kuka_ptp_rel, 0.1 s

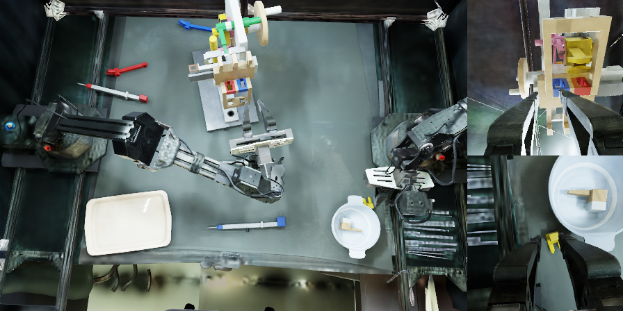R joints 33 -41 72 34 42 -78, -161 -368 67, -50 5 -86, 2 100 5, 19. L joints -16 59 -42 79 118 69, 54 -34 167, 97 23 0, -23 97 0, 22. Camera -303 -5 972, 27 2 -96, 4 -100 -1

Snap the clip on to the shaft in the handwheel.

R: PTP_REL {A1 -0.09, A2 1.06, A3 0.49, A4 1.09, A5 -1.26, A6 -1.56}
R: GRIP(18.6)
L: GRIP(21.9)
